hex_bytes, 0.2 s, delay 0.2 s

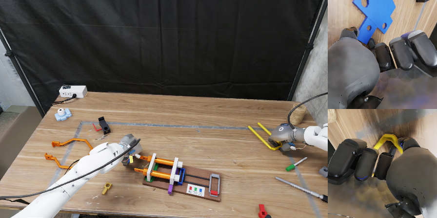R 551 828 672, 46 87 20, 40 0 -92, 10, tips -66 -153 227, -65 -169 227, -31 -138 134, -12 -143 127, 7 -146 125. L -151 825 596, -45 87 22, 43 -1 90, 28, tips -52 152 219, -53 191 221, -18 147 127, 0 152 117, 17 159 112. Camera 836, 1 66 75, 100 -1 0

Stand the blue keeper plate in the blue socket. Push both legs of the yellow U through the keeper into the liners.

8068156908027A175CFFF80080080080080080080080080080080080080080080088280663D80174B7DCE0E800800800800800800800800800800800800800800800
